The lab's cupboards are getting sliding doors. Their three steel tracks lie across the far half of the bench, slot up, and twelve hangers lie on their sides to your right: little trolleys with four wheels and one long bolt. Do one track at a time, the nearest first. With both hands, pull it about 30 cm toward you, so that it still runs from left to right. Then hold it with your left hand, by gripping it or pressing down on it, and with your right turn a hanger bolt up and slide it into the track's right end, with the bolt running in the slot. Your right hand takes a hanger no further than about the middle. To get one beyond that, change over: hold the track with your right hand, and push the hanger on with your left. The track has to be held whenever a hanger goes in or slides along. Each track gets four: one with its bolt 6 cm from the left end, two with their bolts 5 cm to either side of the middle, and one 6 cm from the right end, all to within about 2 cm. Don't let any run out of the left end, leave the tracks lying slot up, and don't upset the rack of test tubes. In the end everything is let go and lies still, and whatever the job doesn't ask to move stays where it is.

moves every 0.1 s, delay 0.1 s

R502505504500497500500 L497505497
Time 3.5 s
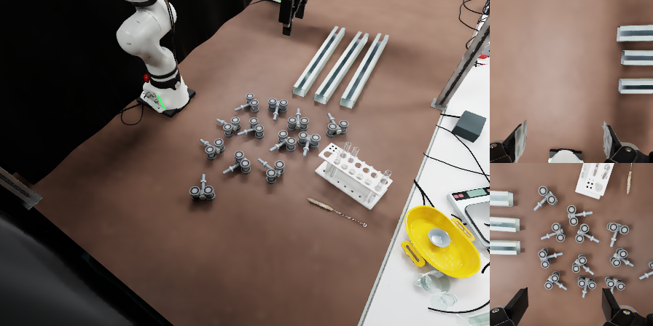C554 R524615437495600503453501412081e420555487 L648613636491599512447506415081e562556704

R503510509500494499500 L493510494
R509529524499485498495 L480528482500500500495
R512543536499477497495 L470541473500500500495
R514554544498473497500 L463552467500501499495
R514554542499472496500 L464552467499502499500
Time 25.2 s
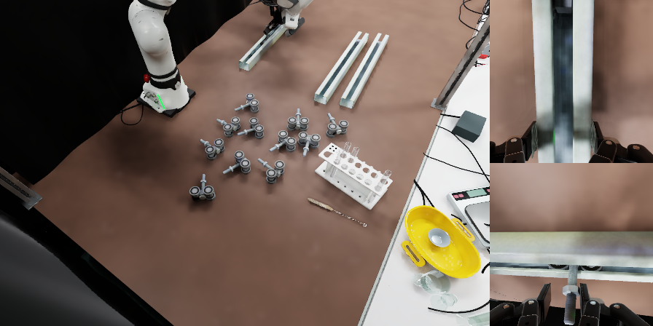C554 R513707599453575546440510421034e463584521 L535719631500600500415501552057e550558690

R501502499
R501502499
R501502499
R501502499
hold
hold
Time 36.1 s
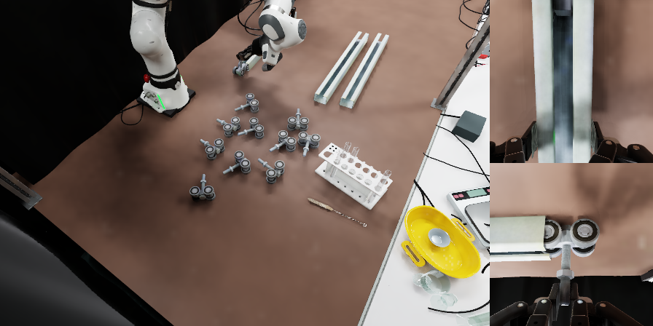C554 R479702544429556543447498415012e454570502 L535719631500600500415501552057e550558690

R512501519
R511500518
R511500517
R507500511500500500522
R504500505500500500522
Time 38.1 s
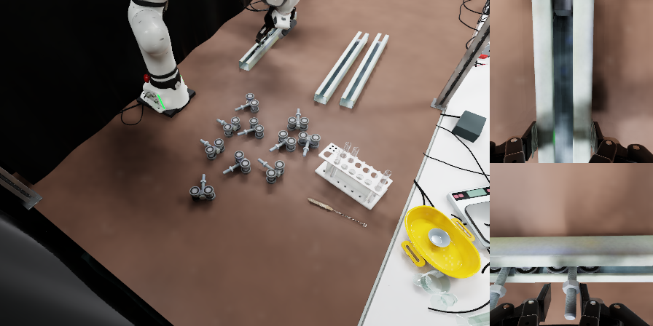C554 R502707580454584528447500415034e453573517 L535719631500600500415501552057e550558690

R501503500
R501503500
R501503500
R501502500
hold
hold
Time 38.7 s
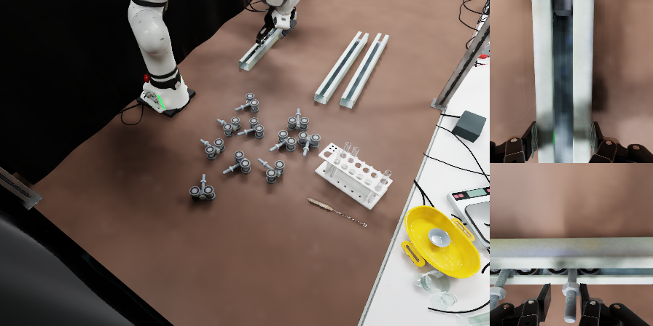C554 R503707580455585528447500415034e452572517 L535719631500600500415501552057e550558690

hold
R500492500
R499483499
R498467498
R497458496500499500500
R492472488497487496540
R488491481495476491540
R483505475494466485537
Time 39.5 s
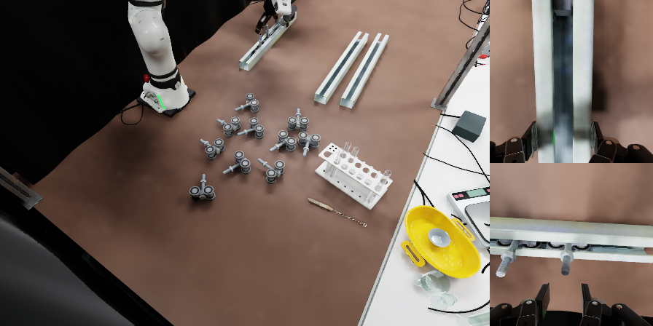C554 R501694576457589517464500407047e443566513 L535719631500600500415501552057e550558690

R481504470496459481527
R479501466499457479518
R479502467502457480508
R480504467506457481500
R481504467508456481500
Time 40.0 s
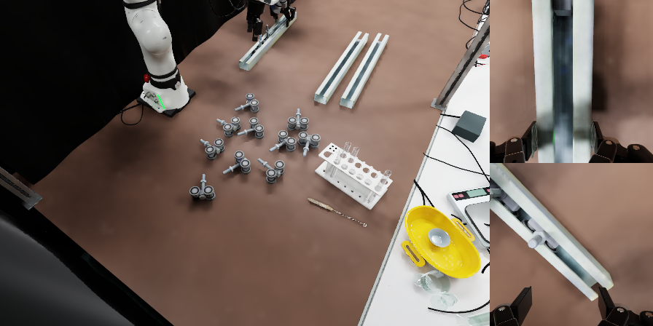C554 R492696561489599495543500410074e427558508 L535719631500600500415501552057e550558690

R481511469511459484500
R481519470513461486500
R488533480510475492500
R493540489507485496500
R497545497503494499500
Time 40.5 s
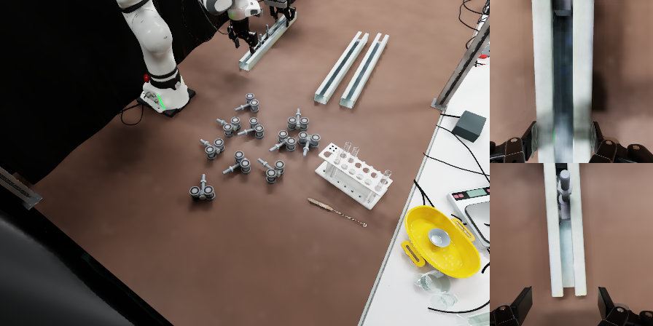C554 R485710550508599512585500447074e420556504 L535719631500600500415501552057e550558690

R502540501
R502525502
R500513500
R500502499500500500460
R499501499500500500460
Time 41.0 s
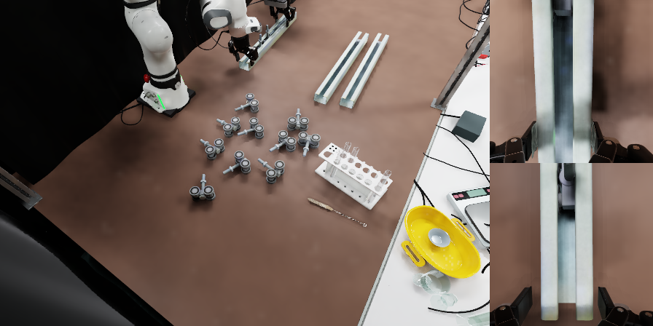C554 R485719550508599513585500447070e431560513 L535719631500600500415501552057e550558690

R499500499500500500460 L501500500500501500515
R499500499500500500470 L501500500500501500515
R498501499500500501474 L501499499500500500515
R498501499500500501474 L500497497500500501508
R498501499500500501474 L499484497
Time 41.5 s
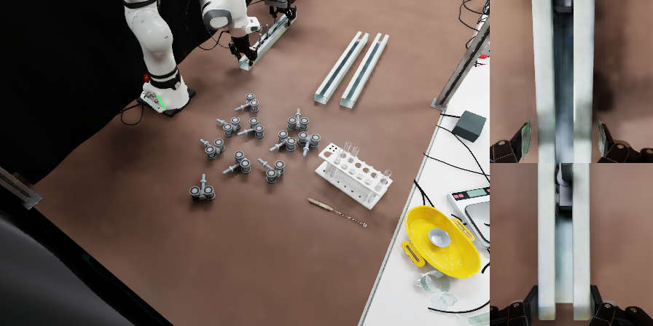C554 R485719550508599513585500447057e432560513 L535719631500600500415500553072e547557695

R498501499 L500472499
R498501499 L500455501
R498501499 L497448502
R498501499 L497454500500499500500
R498501499 L500463499
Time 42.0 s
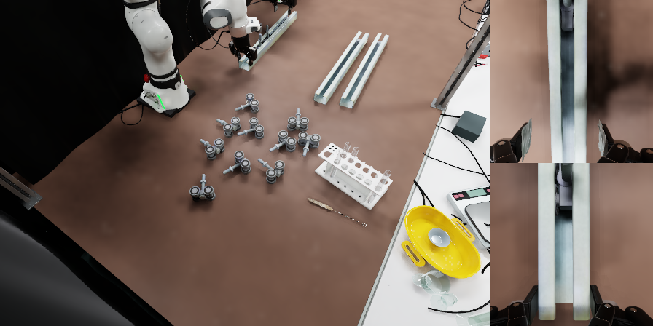C554 R486719550508599513585500447057e432560513 L535698631501600500415501553072e536555713

R498501499 L495483491505488499500
R498501499 L489494483508478497500
R498501499 L481501470514467496472
R498501499 L479502466515461497472
R498501499 L487500475511473498476
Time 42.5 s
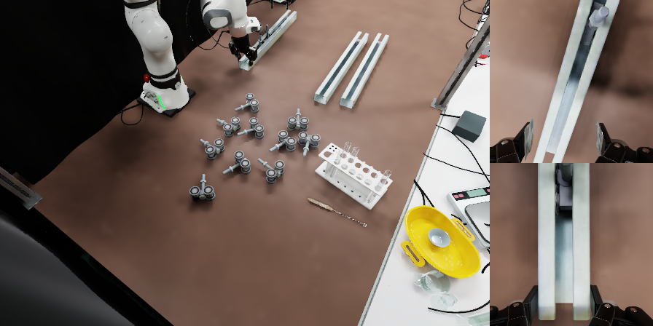C554 R486719550508599513585500447057e432560513 L529694621500598519400499506054e541557704

R498501499 L485501473512470500486
R498501499 L480501472515460501495
R498501499 L476501461518456506500
R498501499 L479502459517455508500
R498501499 L479501466513458509500
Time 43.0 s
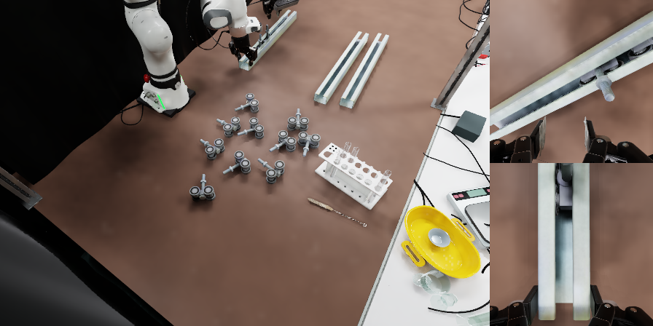C554 R486719550508599513585500447057e432560513 L520696607474590535419500441044e557563681

R498501499 L477499469510462510500
R498501499 L485500480506476507500
R498501499 L494502489502489504500
R498501499 L498500496500496501500
R498501499 L499500498
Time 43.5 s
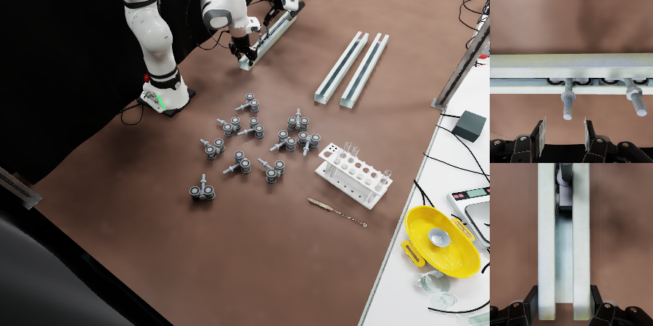C554 R486719550508599513585500447057e432560513 L513695598452583530447500415044e565568672

R498501499
R498501499
R498501499
R498501499
R498501499
R498501499
R498501499
R498501499
R498501499
R498501499
R498501499
R498501499 L500504500
R499500500 L500509500
L501523500
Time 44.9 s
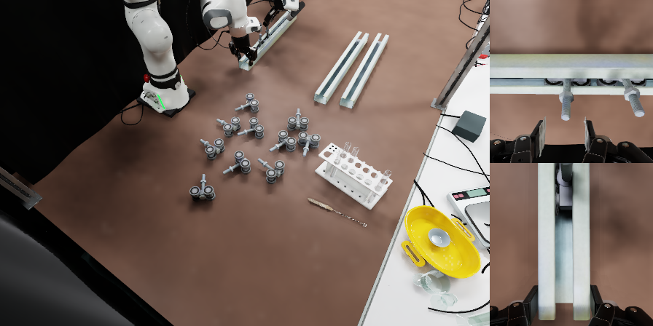C554 R486719550508599513585500447057e432560513 L513697598452583529448500415044e565569671

L502534501
L502530502
L502519503
L506504507
L508500512
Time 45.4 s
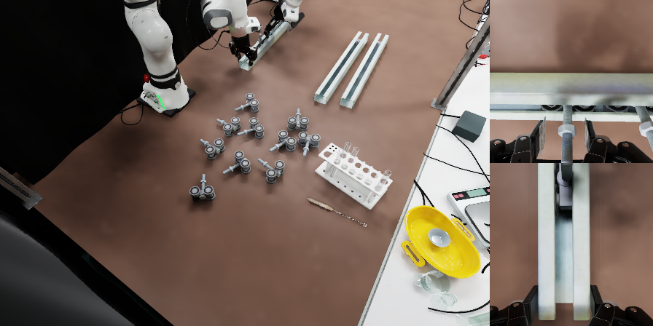C554 R485719550508599513585500447057e431560512 L514708600452583530447500415044e568572668

L517499525
L522498534
L528499545
L529499548
L529499548
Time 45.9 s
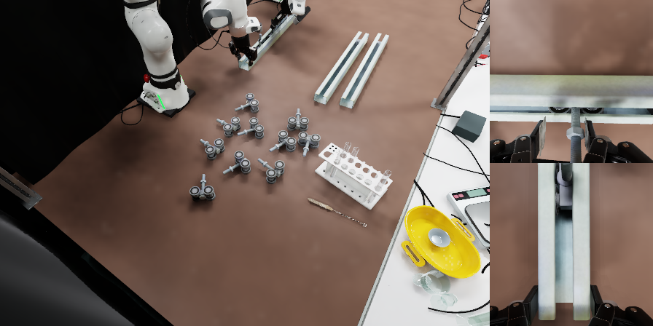C554 R485719550507599513585500447057e431560512 L526708617452583530447500415044e565566678

L529499548
L528499548
L529499549
L526499543
L523499537
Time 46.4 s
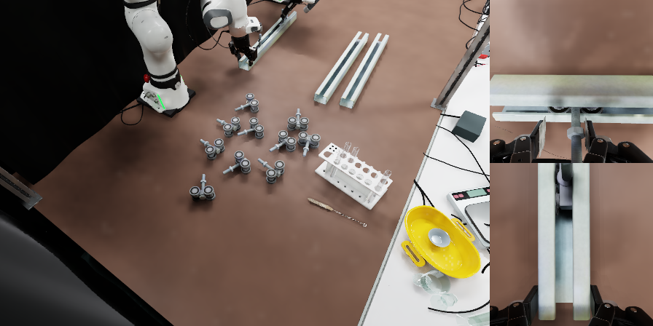C554 R485719550507599513585500447057e431560512 L541708641452583529447500415044e558558691

L512499521
L505499510
hold
hold
hold
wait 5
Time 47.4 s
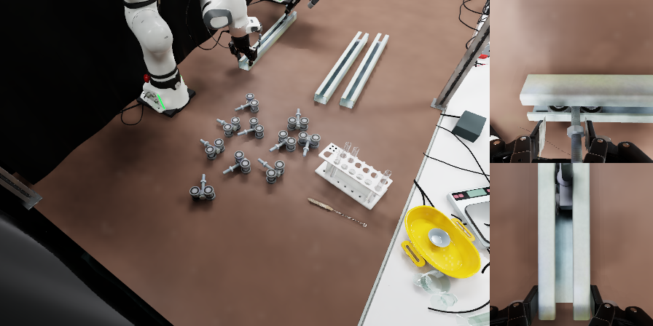C554 R485719550507599513585500447057e431560512 L544708647452583529447500415044e551556697

hold
L500490500
L500481500
L499466497
L497459495
L486473479500500500526
L477491465501500500526
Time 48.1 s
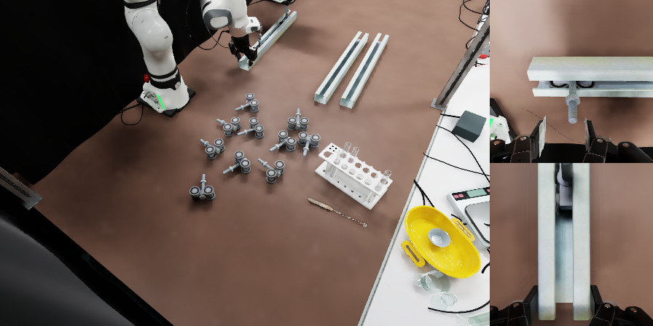C554 R485719550507599513585500447057e431560512 L542693644453583529447500415047e545556702

L465506447501500501522
L464505438500500501513
L463502435499500499500
L461502436499500497500
L462503436496500492500
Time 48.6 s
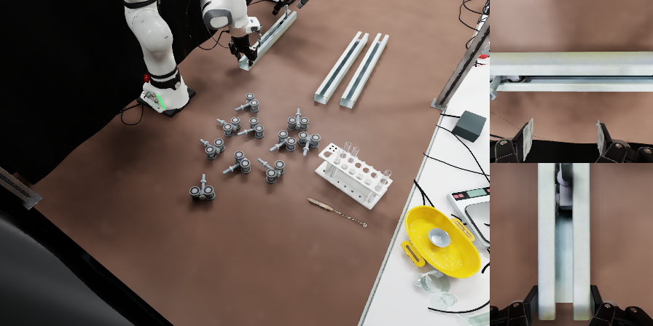C554 R485719550507599513585500447057e431560512 L523694614453584528447499415070e556560686

L463504435494500488500
L463503438492500486500
L465504440492500487500
L479504458495499491500
L490504475497499495500
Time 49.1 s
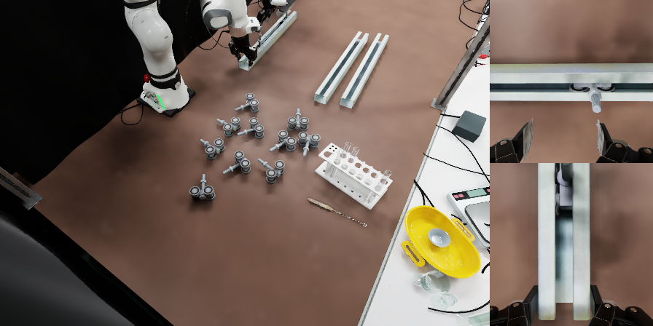C554 R485719550507599513585500447057e431560512 L504695584472594518447500415070e558568670

L501502491
L501501496
hold
hold
L501502499
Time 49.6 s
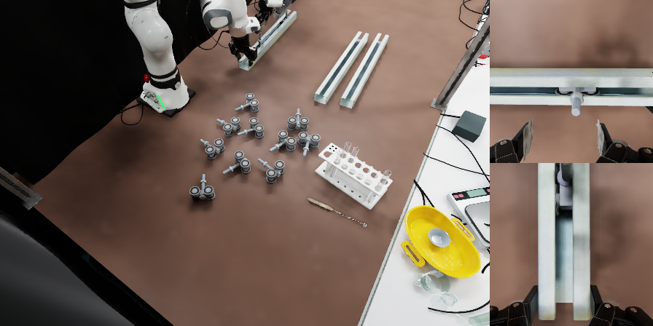C554 R485719550507599513585500447057e431560512 L504695582473595516447500415070e558571666

L501501499
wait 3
L500506499
L500510499
L499525499
L499536498
L500533500
L502521500
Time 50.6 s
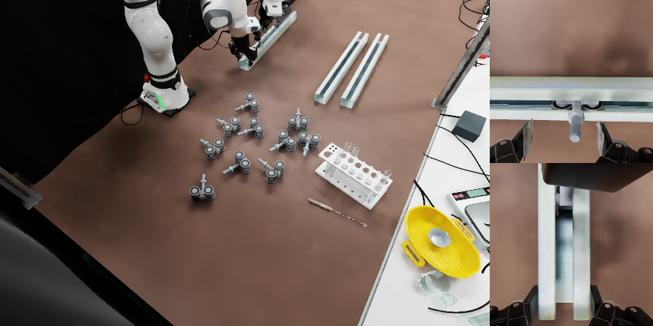C554 R485719550507599513585500447057e431560512 L504709582473595517447500415070e559575662

L506503506
L507499511
L515498525
L521498535
L528499546
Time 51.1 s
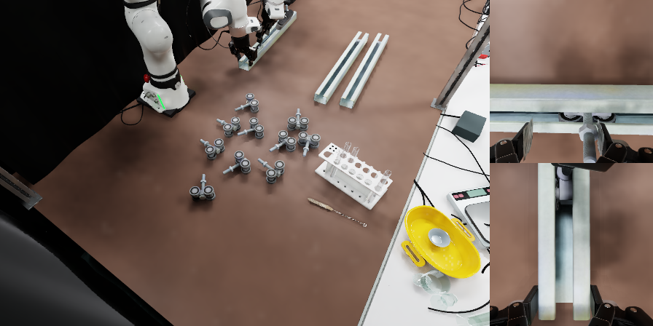C554 R485719550507599513585500447057e431560512 L510710590474595517447500415070e559572666

L529499548
L529498548
L529498548
L523498539
L517499529
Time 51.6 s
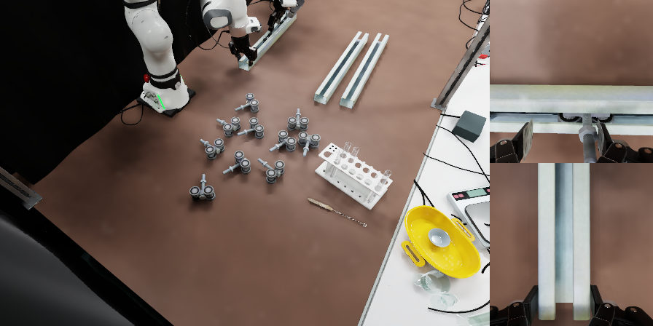C554 R485719550507599513585500447057e431560512 L525710614474595517447500415070e558562681

L507499513
L502499505
hold
hold
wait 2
L500490500
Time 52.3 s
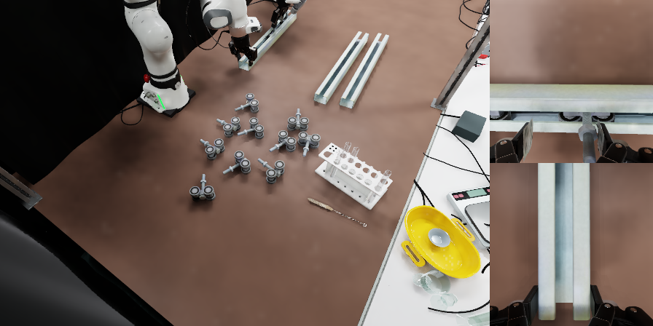C554 R485719550507599513585500447057e431560512 L526709617473595516447500415070e554559688

L500481500
L499464500
L498455500500502500500
L502468505499514498500
L506488510498525496500
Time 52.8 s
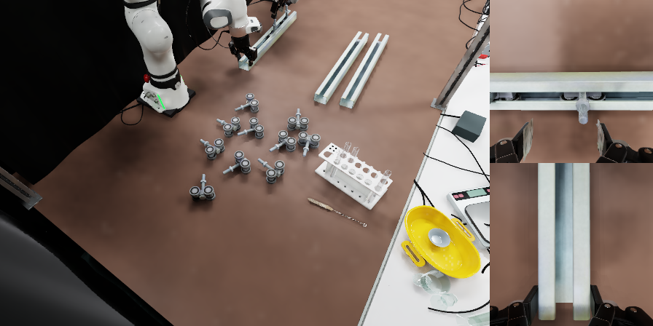C554 R485719550507599513585500447057e431560512 L526693617476596517440499420070e544556698

L509503514495536495500
L512502515493544495500
L512499518491547495500
L512499518490547496500
L513501517489546499500
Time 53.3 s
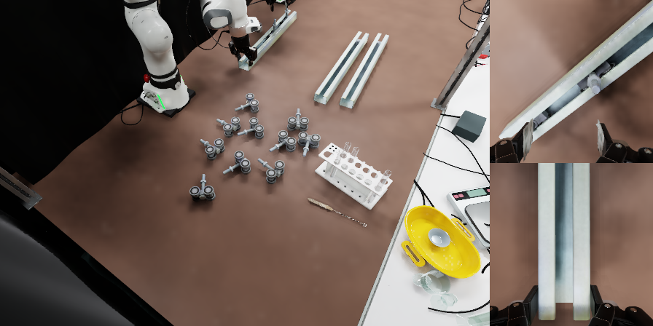C554 R485719550507599513585500447057e431560512 L531694625499599514401500489070e536555710

L513501518490546501500
L510503515492540503500
L508505513493534504500
L504520506496519503500
L502533503498506501500
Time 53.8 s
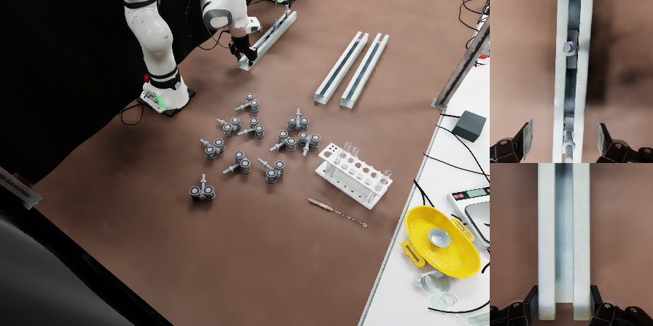C554 R485719550507599513585500447057e431560512 L536697632500600500414500551070e534556718

L498543499
L499545497
L501539498
L499533498
L500518497500500500460
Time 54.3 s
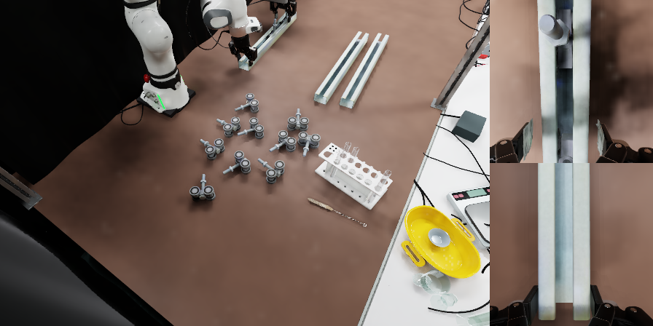C554 R485719550507599513585500447057e431560512 L536717633500600500415500553070e545556697

L500508498500500500460e515505485
L500502499500500500464
L500500500499500500473
L500500500499500500473
L500500500500500500473
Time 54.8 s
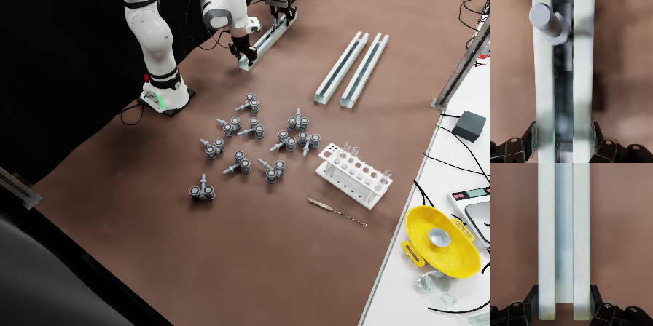C554 R485719550507599513585500447057e431560512 L536719632500600500415499553057e551558690

hold
hold
hold
hold
R500500500500500500516
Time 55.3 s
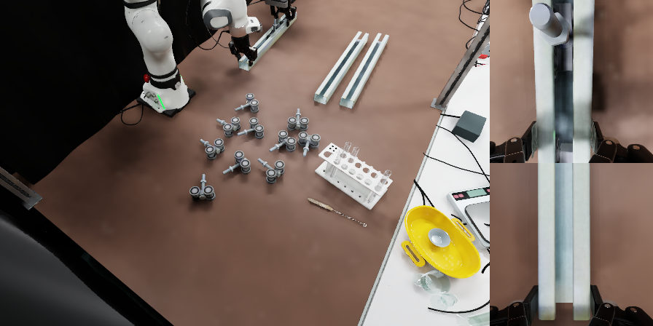C554 R485719550507599513585500447057e431560512 L536719632500600501415499553057e551558690

R500500500500500500516
R500494500500500500516
R502488500500500499508
R500469500
R498455500
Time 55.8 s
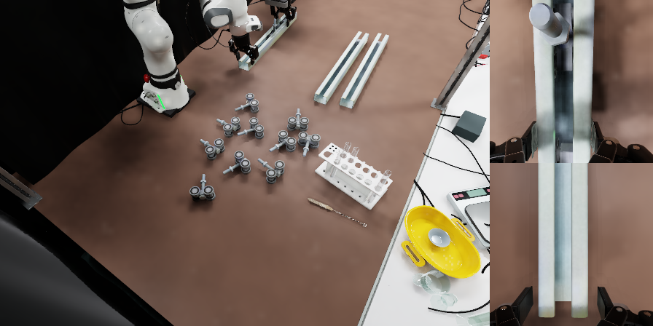C554 R486715550508599513585500447072e426558508 L536719632500600501415499553057e551558690

R496454485497500502500
R495465471494500504500
R494484446489500506464
R492493434486500508464
R490499425486501508468
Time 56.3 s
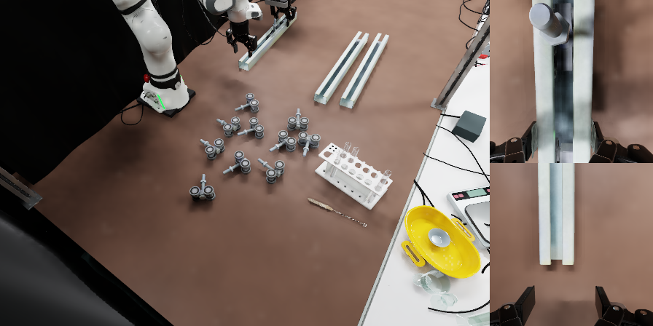C554 R482700531498600499585501448058e408554495 L536719632500600501415499553057e551558690

R493498427488502507478
R491498428493511504488
R491498427496520501500
R491504428499528499500
R491509429499533500500
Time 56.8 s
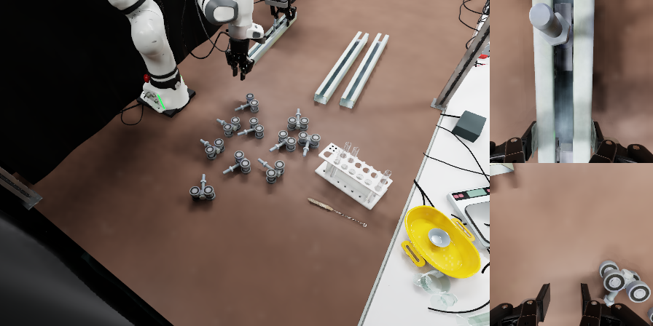C554 R478701493488599490567500425036e404554490 L536719632500600501415499553057e551558690

R494515440500528500500
R496519451499522500500
R499515477499512499500
R502508492499504499500
R502500502
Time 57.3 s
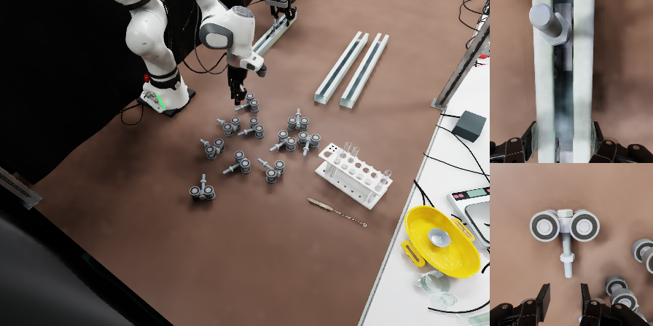C554 R476708473485599494538500408036e410554488 L536719632500600501415499553057e551558690

hold
hold
hold
R501504500
R501509500
R500524500
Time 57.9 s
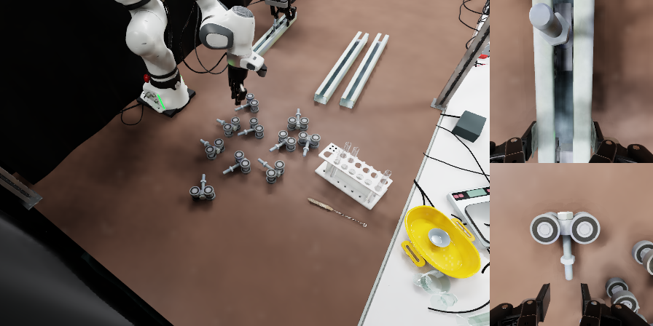C554 R476709473485599494538500407036e414554488 L536719632500600501415499553057e551558690

R501534500500499500500
R502529500500499500464
R503517499500500499464
R503503500500500499467
R500501500500500500477
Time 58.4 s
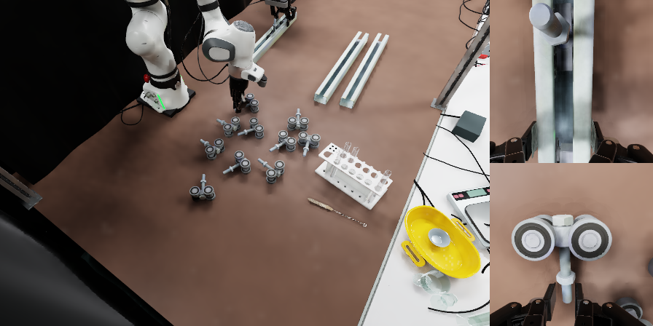C554 R476720473486599494538500408013e427556488 L536719632500600501415499553057e551558690

R500501500500500500488
R500500500500500500489
R500500500500500500489
R501498500500500500489
R501495500
R504485501
R507476503
R509471504
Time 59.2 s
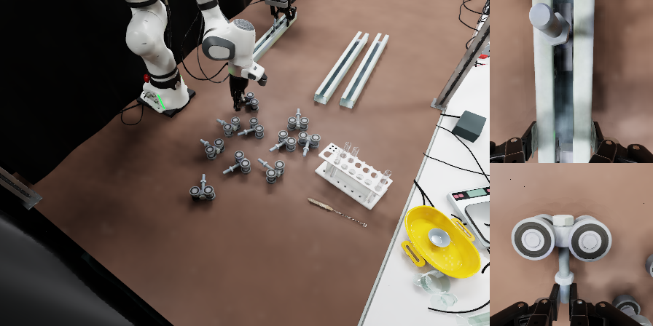C554 R477716473486599494538500408012e424556488 L536719632500600501415499553057e551558690

R507473504
R507479503498500506490
R506483503496500511490
R510477504492500520490
R512469503489500526490
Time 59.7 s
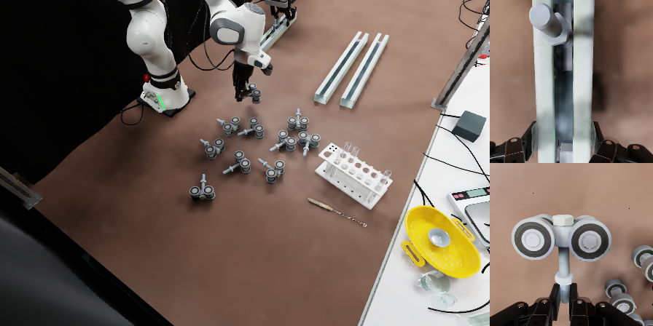C554 R479705475471595488539500408012e418555490 L536719632500600501415499553057e551558690

R511460502490500524490
R511460502493500516490
R498468511496506510490
R492475524497511509490
R487487549497520515490
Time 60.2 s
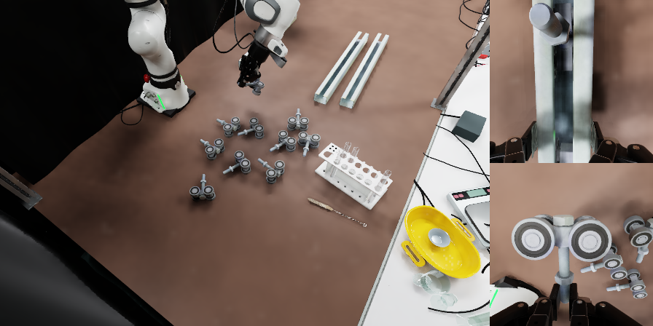C554 R480688480443580481532500405012e431558493 L536719632500600501415499553057e551558690

R484494564496527521490
R484499572499530525490
R485497572501530524490
R483496570504531524490
R483499571506531523490
